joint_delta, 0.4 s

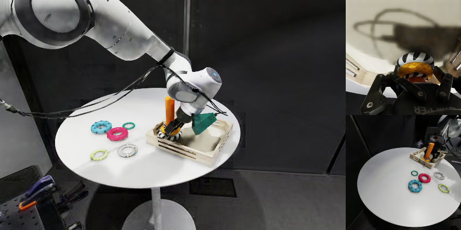R joints 4 55 -12 -79 48 117 -128, 695 48 34, -6 51 -86, -99 -11 0, 88. Camera 189 -478 520, 61 63 -48, 72 -69 0

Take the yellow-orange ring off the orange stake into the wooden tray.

R502499497500500500501460
